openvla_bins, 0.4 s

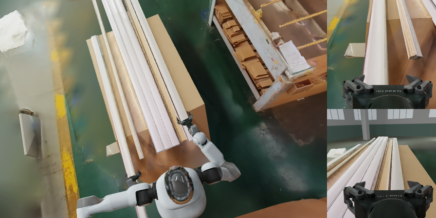R 157 40 1608, -41 -66 63, 89 -44 12, 102. L -273 550 1624, -18 -29 94, 94 -34 8, 101. Camera 1750, -6 -38 -92

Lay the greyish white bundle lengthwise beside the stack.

128 128 128 128 128 128 255 142 204 101 125 129 129 254
